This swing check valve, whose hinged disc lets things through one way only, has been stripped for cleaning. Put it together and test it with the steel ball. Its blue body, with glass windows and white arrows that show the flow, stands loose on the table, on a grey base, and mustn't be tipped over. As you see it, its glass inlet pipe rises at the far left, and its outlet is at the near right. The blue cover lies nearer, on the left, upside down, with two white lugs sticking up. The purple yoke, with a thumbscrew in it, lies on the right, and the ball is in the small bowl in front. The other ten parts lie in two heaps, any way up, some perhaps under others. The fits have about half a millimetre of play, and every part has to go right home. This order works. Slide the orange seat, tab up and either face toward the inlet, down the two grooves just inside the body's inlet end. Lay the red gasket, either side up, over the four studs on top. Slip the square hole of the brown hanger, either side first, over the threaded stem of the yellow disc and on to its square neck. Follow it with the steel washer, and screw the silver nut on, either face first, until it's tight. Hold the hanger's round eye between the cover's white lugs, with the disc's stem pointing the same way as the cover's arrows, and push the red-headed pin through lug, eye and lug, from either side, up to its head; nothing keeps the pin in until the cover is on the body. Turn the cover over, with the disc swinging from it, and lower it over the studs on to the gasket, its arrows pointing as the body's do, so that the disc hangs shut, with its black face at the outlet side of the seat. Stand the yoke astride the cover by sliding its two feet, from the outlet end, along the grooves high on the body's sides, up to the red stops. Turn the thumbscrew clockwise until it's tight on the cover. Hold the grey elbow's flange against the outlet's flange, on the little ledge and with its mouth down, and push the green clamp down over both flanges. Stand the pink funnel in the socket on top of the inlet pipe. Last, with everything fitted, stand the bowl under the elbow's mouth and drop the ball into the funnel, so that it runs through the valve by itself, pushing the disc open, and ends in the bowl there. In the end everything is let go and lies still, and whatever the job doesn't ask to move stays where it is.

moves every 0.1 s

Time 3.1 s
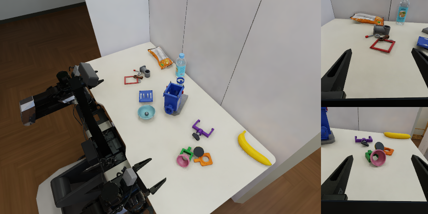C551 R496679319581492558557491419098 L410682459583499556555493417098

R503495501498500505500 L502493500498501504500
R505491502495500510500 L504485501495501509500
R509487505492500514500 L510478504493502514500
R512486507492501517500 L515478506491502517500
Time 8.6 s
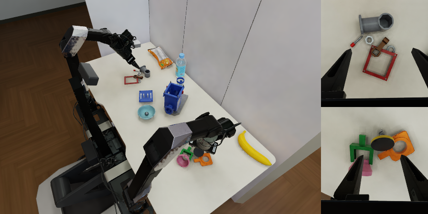C551 R542691345502597524592507462062 L461680483546585525548500412098

R501508500500498501500
R500508500
R501509500499498502500
R501508500
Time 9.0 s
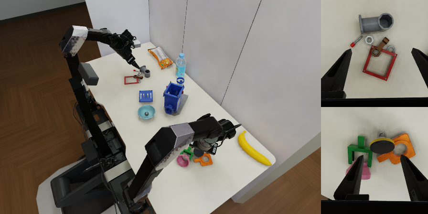C551 R542693346500597523593508464062 L461680483546585525548500412098

R501505500
hold
hold
hold
R500507502
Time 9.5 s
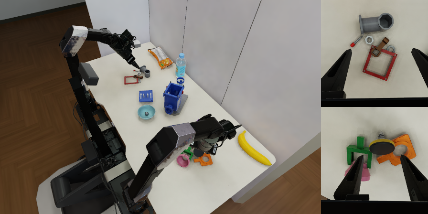C551 R543695346500597523593509465062 L461680483546585525548500412098

R500512504499499501500
R499512504
R500511503
R499509503
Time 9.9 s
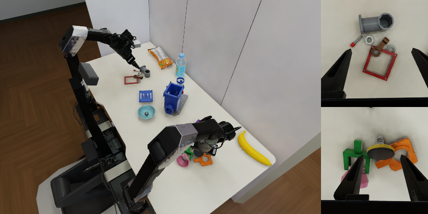C551 R543699347499597523593509465062 L461680483546585525548500412098

R499508502
R499505501
R499506502
R499507502
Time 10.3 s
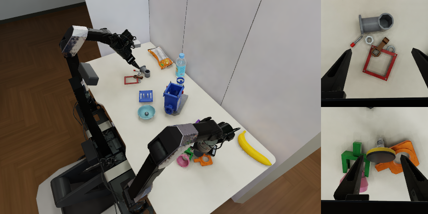C551 R543701347499597523593509465062 L461680483546585525548500412098

R498508502
R498506501
R499503501
hold
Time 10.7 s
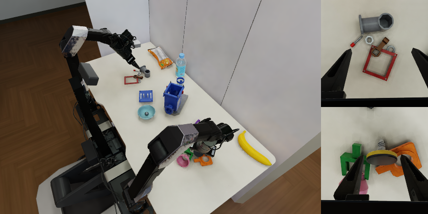C551 R543702347499597523593509465062 L461680483546585525548500412098

hold
hold
R500500501499500500460
R500500501499500500460
R500500500499500500460
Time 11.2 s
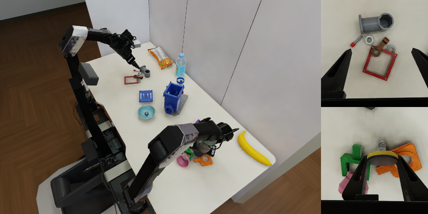C551 R543702348499597522593509465047 L461680483546585525548500412098

R500500500499500500460
R500500500500500500460
hold
hold
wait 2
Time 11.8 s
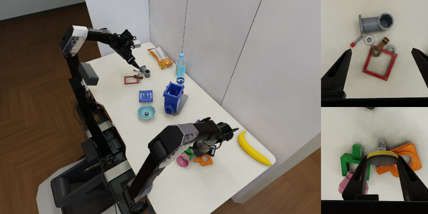C551 R543702348499598522593509465047 L461680483546585525548500412098

R494490507503498501490 L506494493498501496460
R489480514507496502490 L511488486495501492460
R482480523511494503490 L520490480493502489460
R478483527513493504490 L525494477491502487461
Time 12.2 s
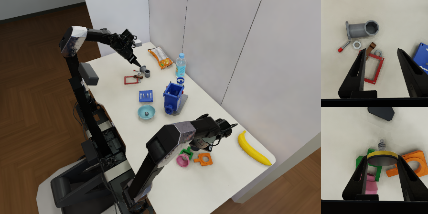C551 R539698353494595530594516470047 L466677478554582519547489413051

R482489520509494503490 L519499482493502491474
R481491518509494503490 L517501481493503492490
R476490522512493505490 L523499477491503490500
R480492517509494503490 L518499481493503493500
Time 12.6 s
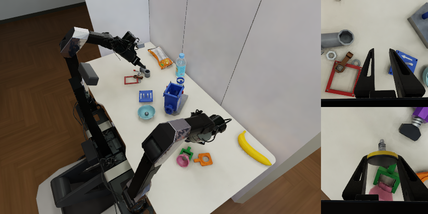C551 R530694362484588544595527482047 L476676469567574506541470414026

R480491516509494503490 L517500479492504493500
R475489520512492505490 L520500474489505491500
R480491515509494503490 L515501479492504493500
R479491513509494504490 L513501478492504494500
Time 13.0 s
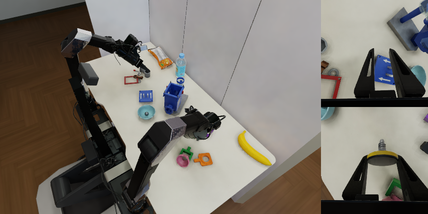C551 R521690369474580554594534495047 L483675460575566494532455417026

R474488517512493506490 L516499471489505493500
R479491513509494504490 L512501477492505495500
R478490511509494503490 L510501476491506495500
R473487513512492505490 L511499470487507494500
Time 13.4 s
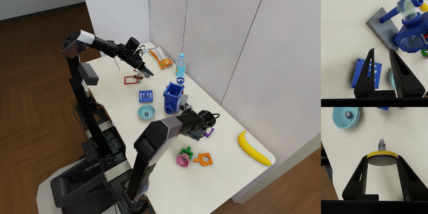C551 R512686375463569562591541508047 L488674450580556478521440423026

R479490509508494504490 L508500477492505496500
R479490508508494504490 L506501476492506496500
R473486510512492506490 L507498468488508495500
R478489506509494504490 L504501475492506497500
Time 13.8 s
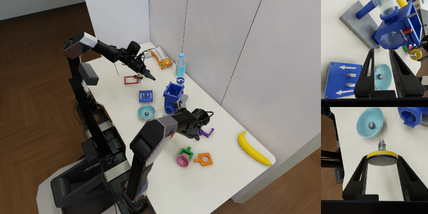C551 R503682379453557567586546522047 L491673439581547464510429431026

R479489504508494505490 L502501475492507497500
R473485506511492507490 L501498467488509497500
R479489504508494504490 L500500475492507498500
R480490502507495504490 L498501475492508498500
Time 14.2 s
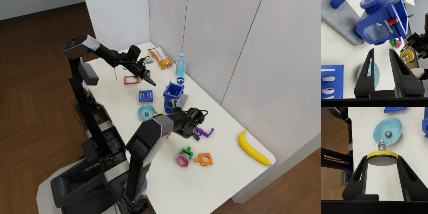C551 R495677381443545569580549535047 L491672428578538450500420440026

R476486502510493506490 L496498468489510498500
R481490501508494504490 L497500475492508499500
R486492500505496503490 L494501475493508499500
R486491500506496504490 L491499469490510499500
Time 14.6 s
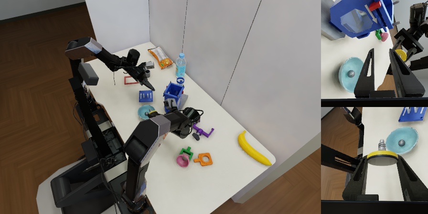C551 R489674381436535568575550544047 L490671419573529438493413451026

R489493499505497503490 L492500474493509500500
R495497499 L491501475493509501500
R498498500 L488499470491511501500
R499498500 L490501475494510500500
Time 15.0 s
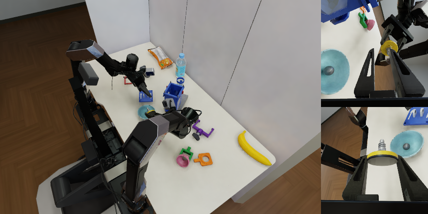C551 R486673381434531568572550547047 L486670406562520424486407465026

R499498499 L491502479495508500500
R499498499 L491501480495507501500
L491502480496507501500
L492501484496506501500
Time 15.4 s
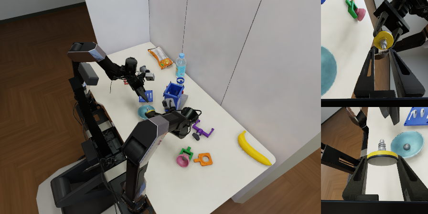C551 R486672381434531568572550548047 L483669399555516418484405472026

L495502491498504501500
L498502492499503500500
L499500492
L499500491499502500500
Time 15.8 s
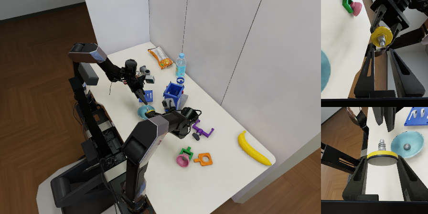C551 R486672381434531568572550548047 L481670395550514415483405475026

L499500492499503500500
L499501492
L499501492499502500500
L499499494
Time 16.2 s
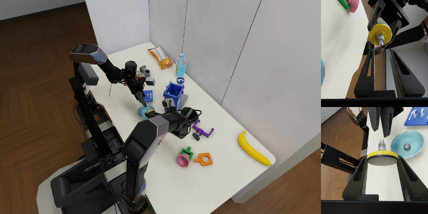C551 R486672381434531568572550548047 L481670392548513413483404477026

L500500498
hold
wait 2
L504501495
L507502491499500500500
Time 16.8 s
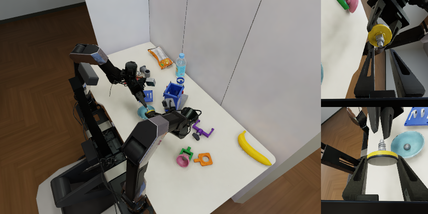C551 R486672381434531568572550548047 L481670390547512413483404477026

L507502489
L506503491
L504501494
L503501495
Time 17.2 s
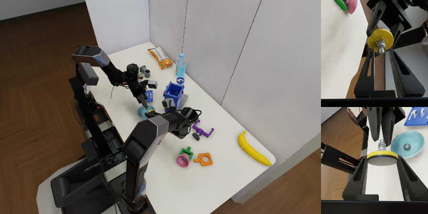C551 R486672381434531568572550548047 L484670387547512413483404478026

L503501495
L503502493
L504501493
L503501495
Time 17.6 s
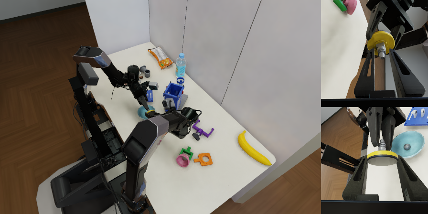C551 R486672381434531568572550548047 L485671385547512413483404478026

L501501498
hold
hold
hold
L500500500499500500474
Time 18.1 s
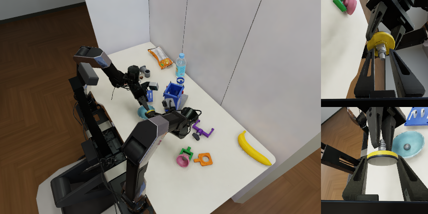C551 R486672381433531568572550548047 L485671385547512413483404478019

L500500500499500500474
L500500500500500499488
L500500500500500499488
L500500500500500500488
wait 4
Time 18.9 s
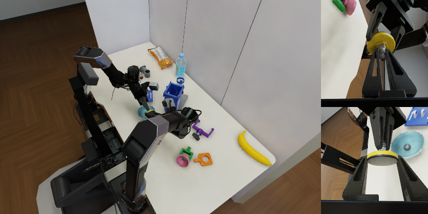C551 R486672381433530568572550548047 L485671385547511413483404478012

R500500500500500500514
R500500500500500500511
R500500500500500500508
hold
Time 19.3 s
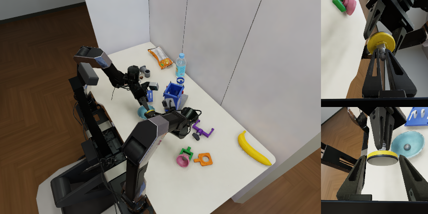C551 R486672381433530568572550548057 L485671385547511413483404478012

hold
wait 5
R508497493500500500516 L497498497504499502490
R516494486500501500516 L494496494509499504490
R523494484497503500509 L490495492512499506490
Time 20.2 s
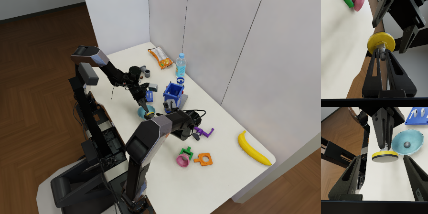C551 R488671378433531567572548550072 L484673384547520414489405471012

R522498483496504500500 L488497492513499507490
R520505478493508498500 L485505495513500509490
R519511473490512497500 L484509497513500510490
R516512469491515496500 L484512500514500511490
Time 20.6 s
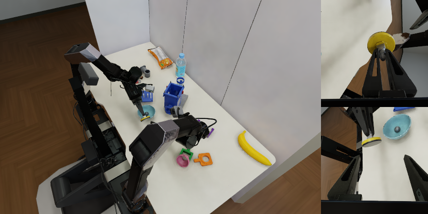C551 R496673369440539570578551538074 L479677382544543421502412453012

R514511469492516495500 L483512501514501511490
R511511469493517495500 L482513504514500511490
R510511469494517495500 L482515506514500510490
R508512470495517495500 L481514508514501510490
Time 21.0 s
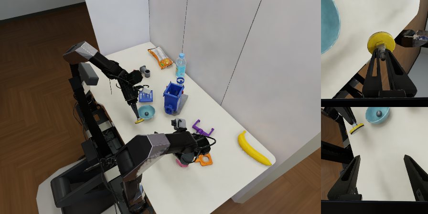C551 R501678356463552577588547510074 L471684385534568434517427434012

R507513472496517495500 L481513510514501510490
R506514473496517494500 L482513512515501510490
R507514474497518494500 L481513514515501510490
R508514476497518494500 L482513515515501510490
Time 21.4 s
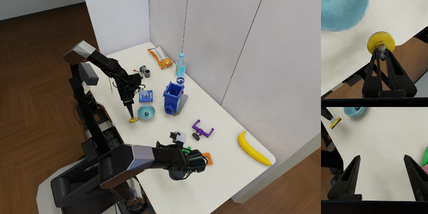C551 R505684346487558580591539486074 L463690390522584451525446420012

R508515478497517493500 L482512517515501510490
R510515480497517492500 L484511519516502509490
R512516480497517492500 L484511521516502509490
R514515481497516491500 L486510522516501508490
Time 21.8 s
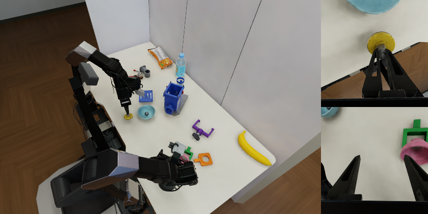C551 R510690338512561578589528464074 L456694399510595472529470409012

R515514482497515492500 L487509522515501508490
R510509489498509494500 L493505513509501505490
R509507492499507495500 L496504512508501503490
R511507493498507495500 L497504514509500503490
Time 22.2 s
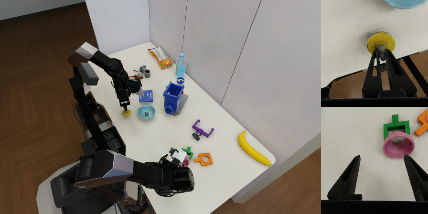C551 R515693333528562573585519451074 L452696406504599487530486406012

R511507493498507496500 L497504514508500503490
R509505494499505497500 L498504511506500502490
R507505497499504498500 L499505509504500502490
R506505499499503499500 L499506507503500502490
